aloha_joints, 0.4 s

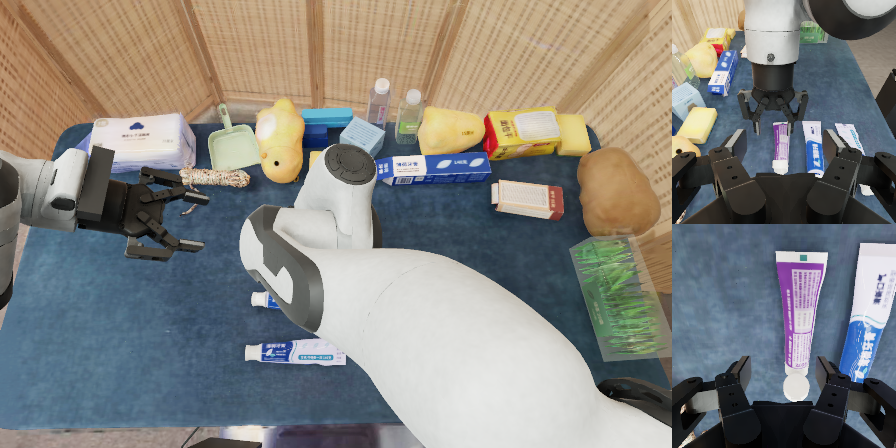R joints 39 21 -5 -123 30 148 47, 488 96 97, -1 27 -96, -99 -11 -2, 58. L joints -5 -6 28 -137 -53 102 87, 448 239 274, 10 -84 -54, -99 -12 0, 68. Camera 235 9 837, 38 2 -93, 9 -100 1
[-0.091, -0.096, 0.494, -2.389, -0.925, 1.784, 1.518, 0.80, 0.672, 0.372, -0.094, -2.138, 0.531, 2.584, 0.815, 0.68]

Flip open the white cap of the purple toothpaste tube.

[-0.091, -0.096, 0.494, -2.389, -0.927, 1.784, 1.518, 0.80, 0.684, 0.324, -0.112, -2.172, 0.487, 2.554, 0.850, 0.68]
